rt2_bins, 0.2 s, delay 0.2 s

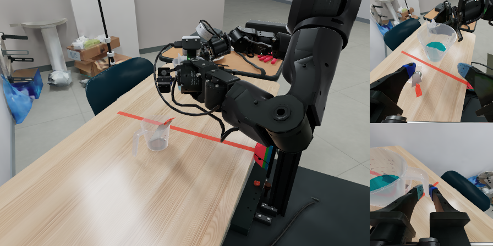R 370 -47 232, 76 58 -31, 65 -72 25, 11. L 280 81 243, 42 -78 -46, -88 -48 0, 94. Camera -6 688 565, 37 -74 -57, -90 -44 0

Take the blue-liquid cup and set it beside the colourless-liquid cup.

0 128 128 128 128 128 128 255 128 128 127 128 128 128 0
